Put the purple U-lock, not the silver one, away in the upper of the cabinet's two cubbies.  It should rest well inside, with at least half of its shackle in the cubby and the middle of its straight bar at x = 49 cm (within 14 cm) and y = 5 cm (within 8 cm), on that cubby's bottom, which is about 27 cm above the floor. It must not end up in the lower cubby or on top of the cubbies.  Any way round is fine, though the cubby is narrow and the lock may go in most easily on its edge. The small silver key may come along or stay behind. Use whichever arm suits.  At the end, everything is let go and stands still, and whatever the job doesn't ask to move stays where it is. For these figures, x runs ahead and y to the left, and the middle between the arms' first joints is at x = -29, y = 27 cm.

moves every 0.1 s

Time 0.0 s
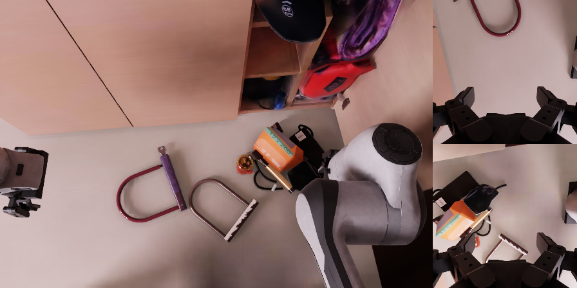C572 R563699287498600497500497400085e565612170 L398696287498600502499502400085e399613168

R497493503505494499466 L512509502499490501460
R494485506511488498466 L524519504498480501460
R490478509516481497470 L537529507497471502463
R488474508519477496480 L543538509496467502473
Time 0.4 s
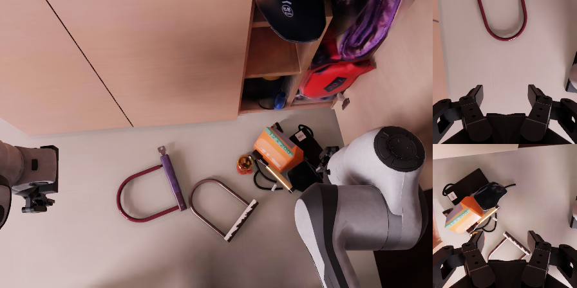C572 R561694290498600506510506401056e566614167 L405699288497600500517501401057e401612170

R487474506521476495490 L544542511495464502482
R488476504521475495500 L543543511495463502492
R488478503521475495500 L542543512495462502500
R489478504521475495500 L542541513495461502500
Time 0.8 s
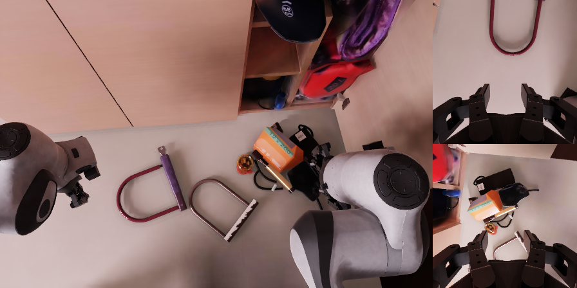C572 R557685293499597526533525409051e570620158 L418710289496600495551498414044e405608180

R489479504521475495500 L544540514496461502500
R489479505521475496500 L545539516496461501500
R488479505521475496500 L546539516495462501500
R487479505521474496500 L547539515495462501500
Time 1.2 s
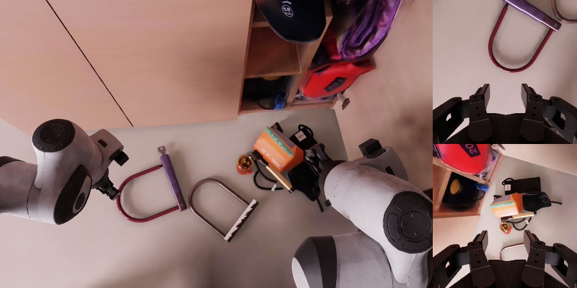C572 R553677296494589544554540426051e576627150 L430720292496599491579498439044e408606192

R487478505521474496500 L547540515495462501500
R486478505521474495500 L549541515495461500500
R486478506521475495500 L549541515495461500500
R486479506521475496500 L550541515494461500500
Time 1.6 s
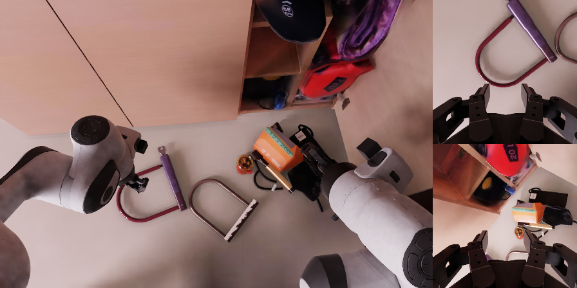C572 R550669299485579559571551451051e584633147 L443730294498599487596498473044e409605207

R486480505520475496500 L550541515494461500500
R486480505519475496500 L550542515495462500500
R486483504517479496500 L548542515495463501500
R487486503514482497500 L547541514495464501500
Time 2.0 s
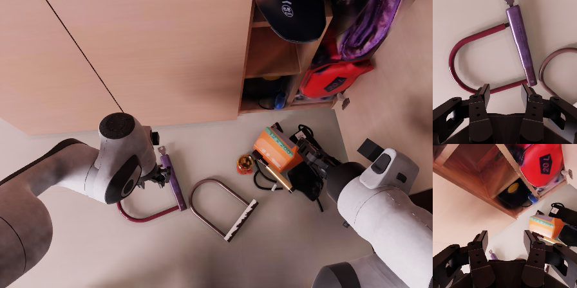C572 R547661302473568568580555477051e592637147 L456740297504599483599498511044e409608223

R491494500510488498500 L542536512495469501500
R494499499506492498500 L538532510496474500500
R496503498503495499500 L526523508497483500500
R497504498502497499500 L516516507499490500500
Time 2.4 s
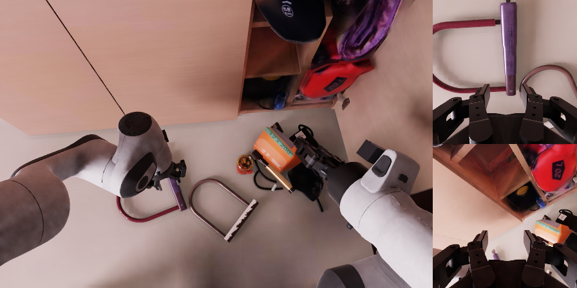C572 R545659302469565570582555485051e596639147 L466747299508598481594499534044e409611235

R498504498502497499500 L508510506499495501500
R498504498502498499500 L504506505
R498504498 L503505504
R498503499 L502505503
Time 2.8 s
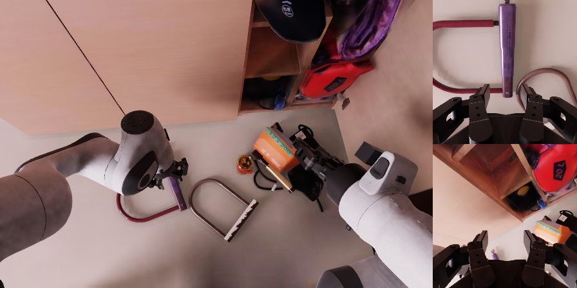C572 R545660302469564570583555487051e597639147 L467748300508598481593500537044e409612237

L502505502
L502505501
L501503501
hold
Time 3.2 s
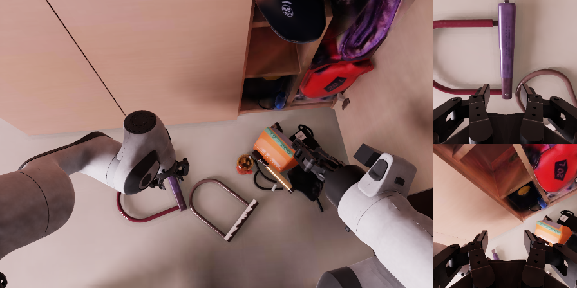C572 R544661301468564570583555488051e597640147 L467750300508598480593501537044e409613239

hold
hold
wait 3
L501516496501500500491
L503532494501500500491
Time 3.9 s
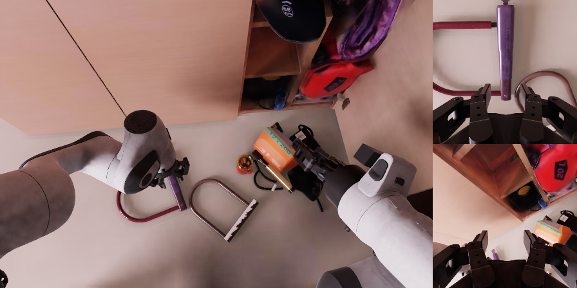C572 R544661301468563570583555488051e597640147 L467751301508598481593500537038e409614240

L503544490500500500494
L504550488
L503545490
L503538493
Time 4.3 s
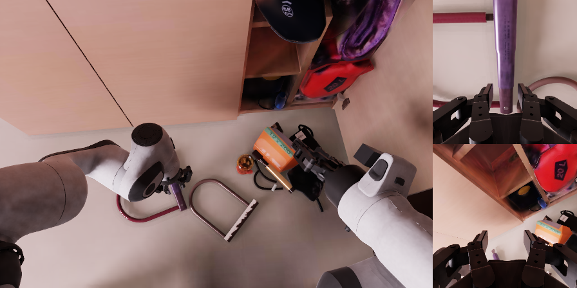C572 R544661301468563570583555488051e597640147 L468763298507598481593500537036e411618247

L502528495
L502519497
L501511499
L501505501
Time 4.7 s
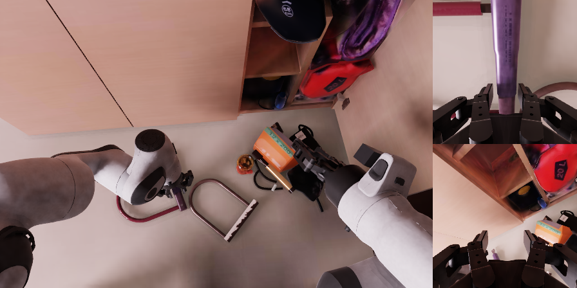C572 R544661301468563570583555488051e597640147 L469769297508598480593500537036e412621252

L501502502
L501501502
L501501502500499500464
L500501501500499500464
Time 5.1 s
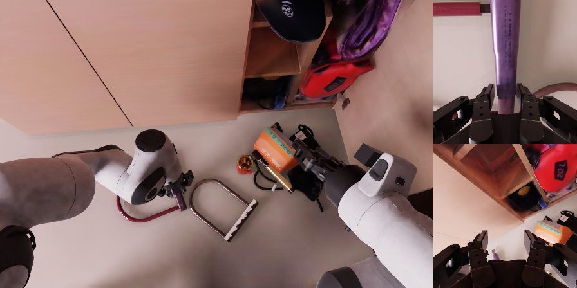C572 R545660302468563570583555488051e597640147 L469770297508598481593500537030e412621252

L500501501500499500468
L500501501500500500473
L500501501500500500473
L500501501500500500473
L500484501
L500466501
L501442501501501499490
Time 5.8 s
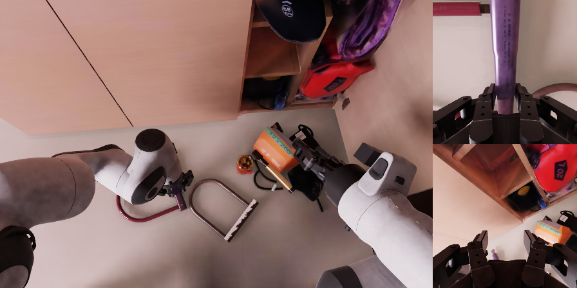C572 R545660302468564570583555488051e597639147 L469769297508598480593500538027e412621252

L503418501
L505401500503507497490
L506393499505510496490
L512395497508515494490
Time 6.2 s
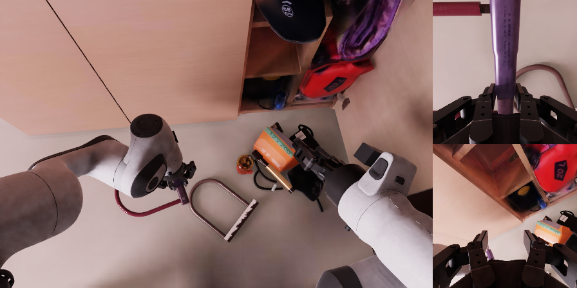C572 R545660302468564570583555488051e597639147 L473747300511598481594496535027e411613238

L516400496510519492490
L524410495512524489490
L530419495513528487490
L535432495513530486490
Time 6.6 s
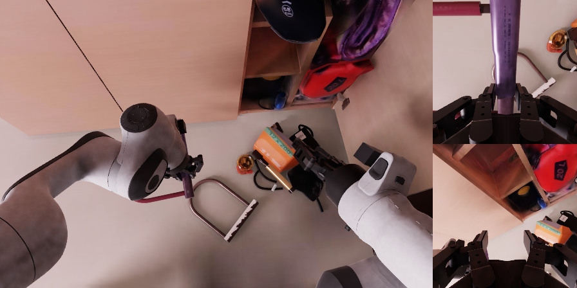C572 R545660302468564570583555488051e597639147 L481724301518598490598483514027e411607221

L538441494514531486490
L540448493514532485490
L542452494514532485490
L543453496515531484490
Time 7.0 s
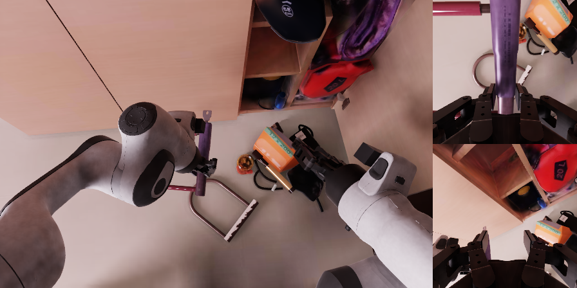C572 R545660302468564570583555488051e597639147 L493713301529596495594471483027e412606215

L544453498516531483490
L545452499517531482490
L545451499517531482490
L545450500517531482490
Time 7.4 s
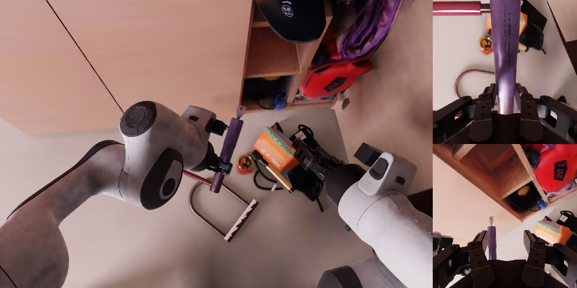C572 R545660302468564570583555488051e597639147 L505704301542591497580461454027e412606214

L546449501517531482490
L547449503517531482490
L549450505517532482490
L550451508516532481490
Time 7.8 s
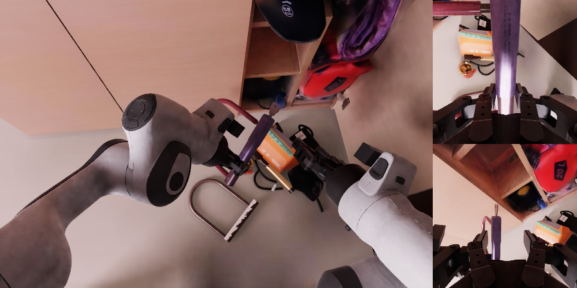C572 R545660302468564570583555488051e597639147 L517693302553584497557461428027e413606216

L551452509515532481490
L551452511514532481490
L550451512513532481490
L545454511512528482490
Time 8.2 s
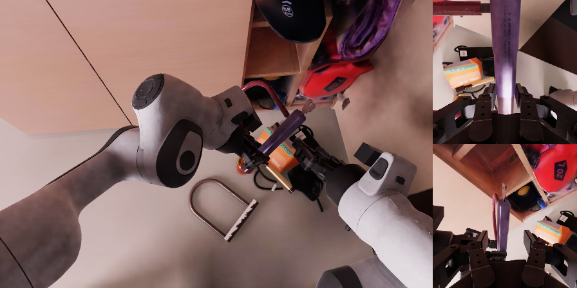C572 R545660302468564570583555488051e597639147 L528685306563577491529466411027e414608223

L540456510510524484490
L530464505507517487490
L522469499504512490490
L515473495502509493490
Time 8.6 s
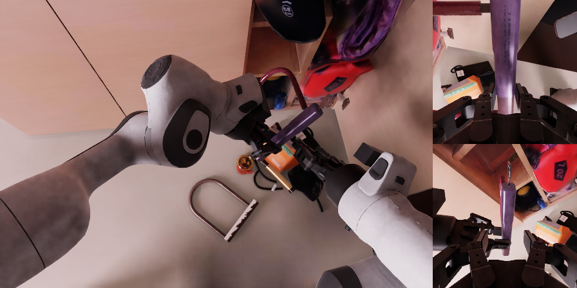C572 R545660302468564570583555488051e597639147 L534682310567573487515470406027e416611230

L512474492502507494490
L510474491502506494490
L509475491502505494490
L508478492502504495490
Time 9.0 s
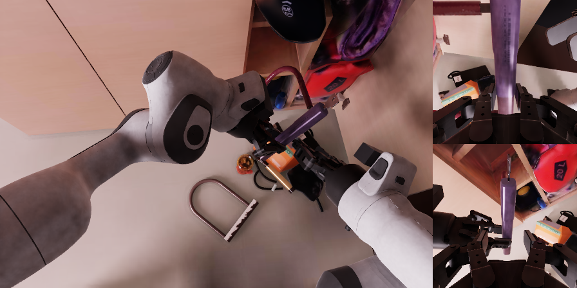C572 R545660302469564570583555488051e597639147 L536679309569571485511470405027e416611231

L504484494501502497490
L500491495
L498497497
L497501498
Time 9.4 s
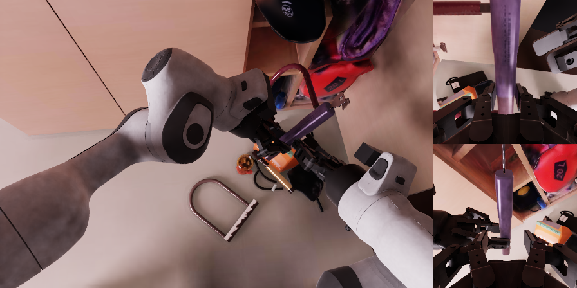C572 R545660302469564570583555488051e597639147 L538674308570569485508471405027e416611230

L497503499
L496504500
L497504500
L497503500
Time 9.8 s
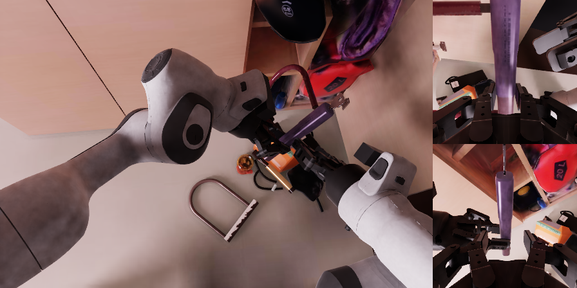C572 R545660302469564570583555488051e597639147 L537675308570570484508470405027e416610230

L498501500
hold
hold
hold
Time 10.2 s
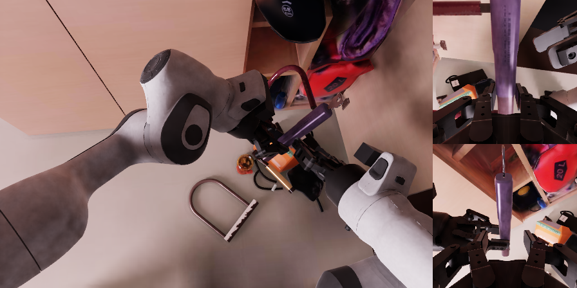C572 R545660302469564570583555488051e597639147 L537675308570570485509470405027e416610230

hold
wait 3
R496507508500499501500
R493514517
R490519524499498501500
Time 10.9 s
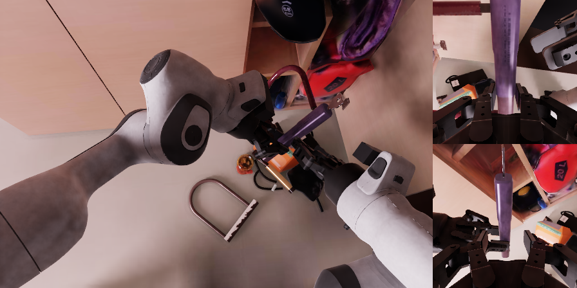C572 R544661302469563571583555488051e597639148 L537675308570570485509470405027e416610229

R488523528499497501500
R488521527499496501500
R488518525499496501500
R490513520500496501500
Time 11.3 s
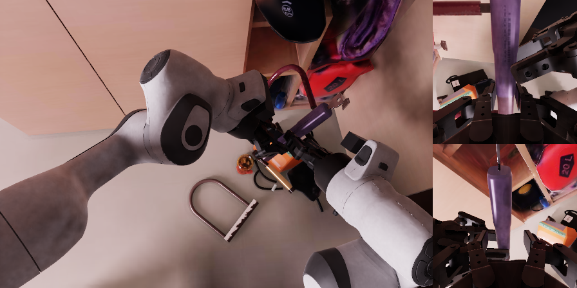C572 R542668308467564569582556487051e596630155 L537675308570570485509471405027e416610229

R493508517501496500500
R495503513501497500500
R497500510501497500500
R497499509501497500460
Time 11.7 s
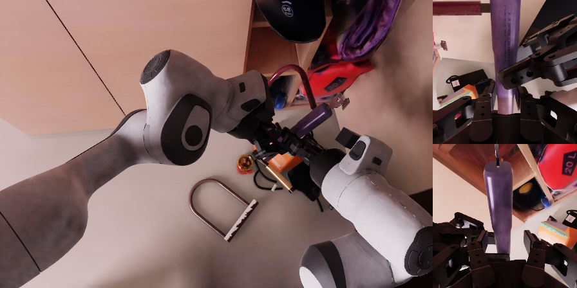C572 R541669310467565569582556487049e596627158 L537675308570570485509471405027e416610229

R497498508501497500460
R497498507501497500460
R497499507501497500463
R499500506501498500473
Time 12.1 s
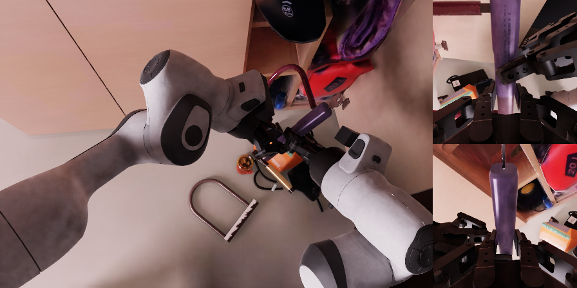C572 R540669311466564569582556489023e597627160 L536675308570570485509471405027e416610229

R500501505500499500477
R501501504500500500477 L501499498500501500524
R501501503500500500477 L501499497500501500524
R501500502 L501498497500502500524
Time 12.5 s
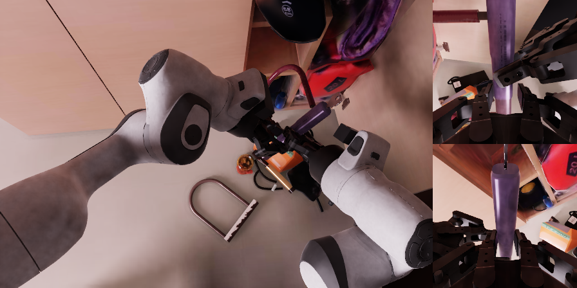C572 R540671312465565568583555489023e597626161 L537674309571569486510471405039e416610229

R500496501 L498501497500502501517
R499490500 L488497500499502502507
R499486499504500501490 L478492502
R499487498503500501490 L465480504498501502500
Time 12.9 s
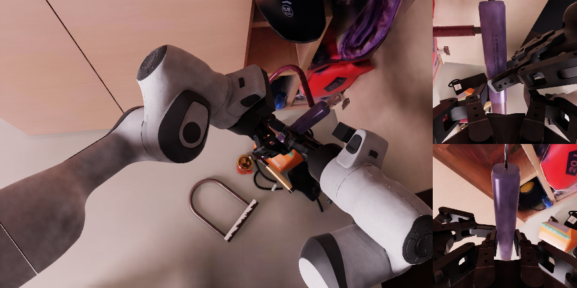C572 R540671313465565568583555489023e597625162 L536670309571569486509471405051e415610228

R500490498 L455472506
R500493497 L453472507
R500496497 L456477507500501503500
R500498497 L469491504500501503500
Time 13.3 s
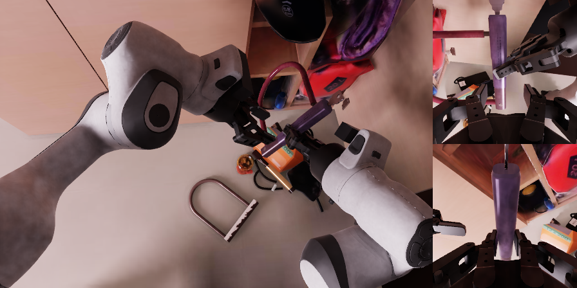C572 R540669313465563569582556490023e597626162 L527660311572568486509471405051e412608223

R500500498 L480503501499501503500
R500502498 L488512500498501502500
R500503498 L491515500498501502500
R501503498 L491516501498501502500
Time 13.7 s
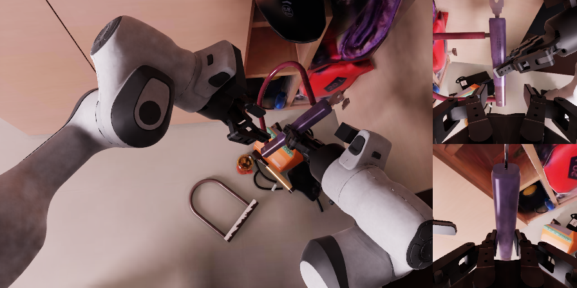C572 R540668313465563569582556491023e597626161 L524656311572569487509472404051e412607221

R501503499 L490516501498501503500
R501502499 L491515502498501502500
L493511502
L496506502
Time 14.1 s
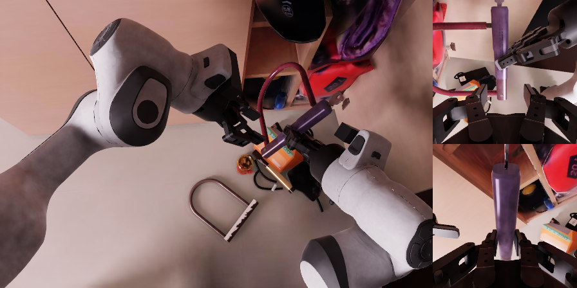C572 R540669313465564569583556490023e597626161 L522660311570569485509470405051e411607221

L499502501
hold
hold
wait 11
R499505516503500500490
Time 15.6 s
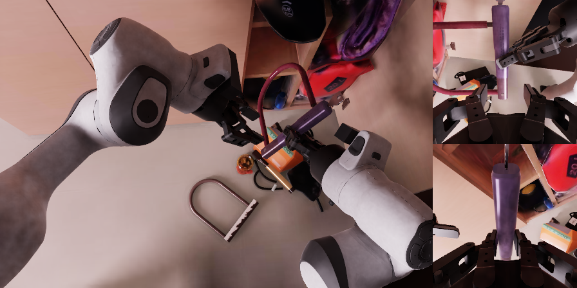C572 R540669312465564569582556490023e597626161 L522660311570570485508471405051e411607221

R497510532506500500490
R496516552510500499490
R494523566511499498490
R493527575511498497490
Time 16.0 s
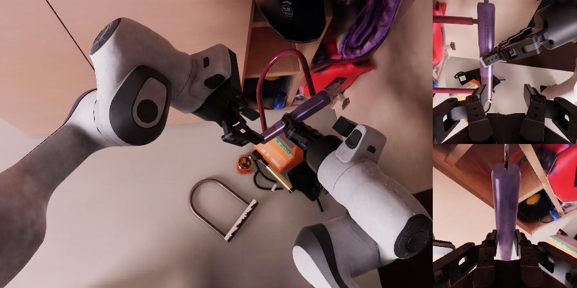C572 R540670320465557574580559493023e596620170 L522660311570570485508471405051e411607221

R492526579510498496490
R493522581509498495490
R493517580509499495490
R494512576509499494490
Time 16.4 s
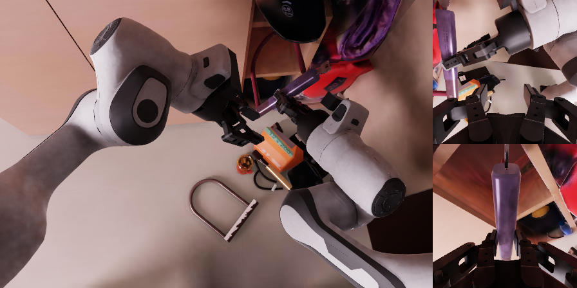C572 R537679340463551578579561498023e594611200 L522661311570570484508471405051e411607221

R494508572509499494490
R495504561509499493490
R496500551509499493490
R497495535508499494490
